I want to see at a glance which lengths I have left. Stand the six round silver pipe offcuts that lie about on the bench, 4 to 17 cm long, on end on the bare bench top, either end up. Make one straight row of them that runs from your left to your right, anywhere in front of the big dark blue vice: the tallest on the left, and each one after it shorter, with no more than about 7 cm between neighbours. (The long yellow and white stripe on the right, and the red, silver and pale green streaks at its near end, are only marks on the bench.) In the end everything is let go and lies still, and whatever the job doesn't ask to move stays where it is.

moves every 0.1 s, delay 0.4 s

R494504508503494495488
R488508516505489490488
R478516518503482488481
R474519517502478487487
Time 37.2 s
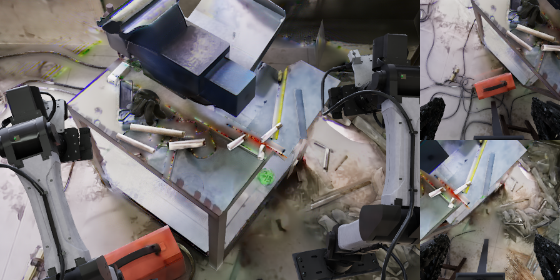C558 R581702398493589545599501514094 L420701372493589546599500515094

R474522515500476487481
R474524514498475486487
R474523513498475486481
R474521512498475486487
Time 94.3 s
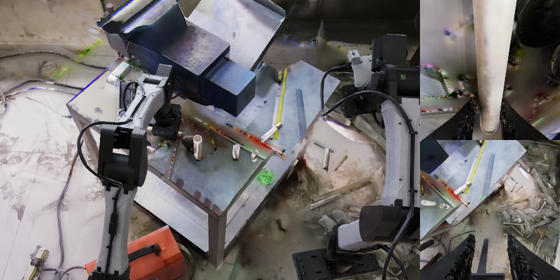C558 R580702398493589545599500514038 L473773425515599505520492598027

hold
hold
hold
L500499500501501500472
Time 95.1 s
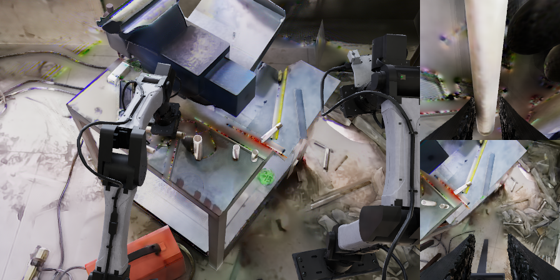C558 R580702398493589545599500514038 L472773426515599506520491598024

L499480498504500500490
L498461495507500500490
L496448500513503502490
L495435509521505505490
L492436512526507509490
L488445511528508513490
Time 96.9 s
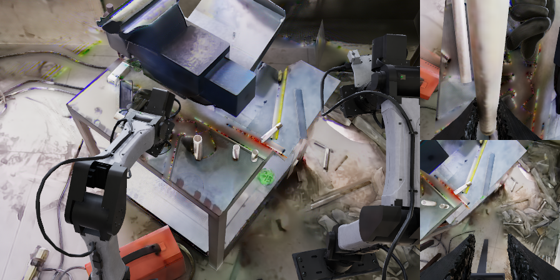C558 R580702398493589545599500514038 L462757412491588547551464578020

L494456507533501519490
L495455507533500519490
L496457507532499519490
L497459506532498520490
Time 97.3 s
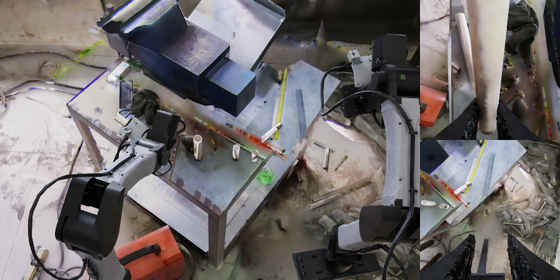C558 R580702398493589545599500514038 L460756407480576562564462567020

L497461506531497520490
L498462505530496520490
L499464505529494520490
L500468504527492520490
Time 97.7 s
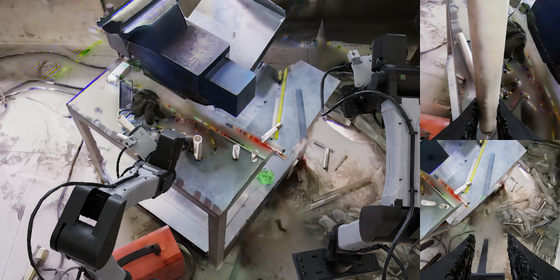C558 R580702398493589545599500514038 L459756404472559576576466555020

L502471506524490519490
L504471508523489518490
L506482511517488516490
L507490512513488513490
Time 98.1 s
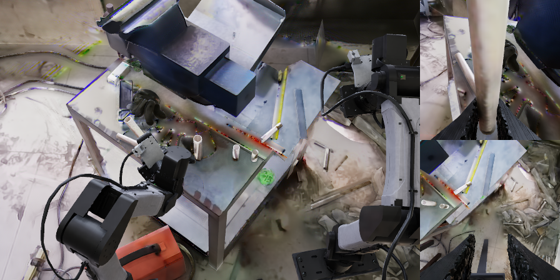C558 R580702398493589545599500514038 L459755403464538585585476547020

L509491514511489508490
L507483510511491503490
L504486506509493500490
L502490503508494498490
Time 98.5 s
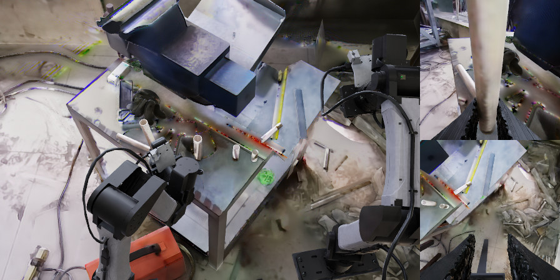C558 R580702398493589545599500514038 L461759405455521587588494547020

L502497503506496498490
L503498503506496498490
L503493504507497497490
L503491504508497496490
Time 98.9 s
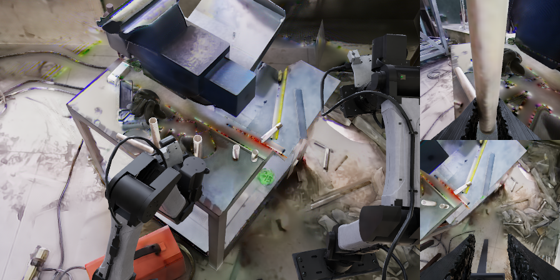C558 R580702398493589545599500514038 L462761408449516585586501551020

L503490503507497496490
L502493503507497497490
L502495502506497498490
L502496502505497498490
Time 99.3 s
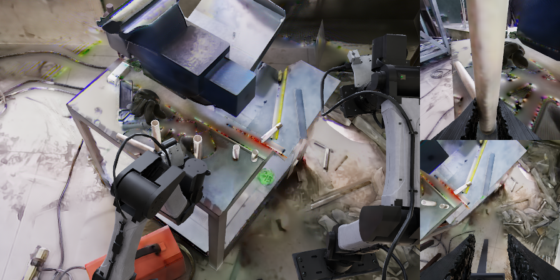C558 R580702398493589545599500514038 L462765408449517584586505551020

L502496501504497498490
L502496501504497498490
L502496501504497498490
L502496501504497498490
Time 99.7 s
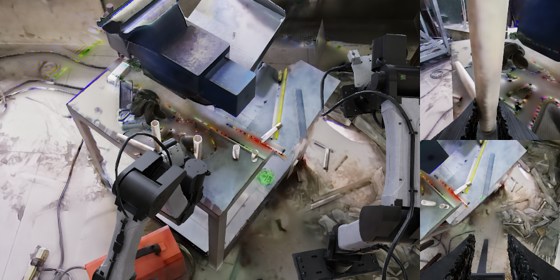C558 R580702398493589545599500514038 L462765408448516584585504552020

L502496501504498498490
L502496500503498498490
L502496500503499498490
L502496500503499498490
L501496500
